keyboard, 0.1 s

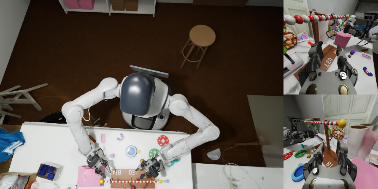R -224 1135 -166, 70 -20 -69, -69 6 -72, 41. L -21 1147 -162, -84 -1 -54, -53 -14 83, 41. Camera 1340, 0 95 32, 100 0 0

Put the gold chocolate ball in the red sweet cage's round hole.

L> d2 f9 w5 i2 l3
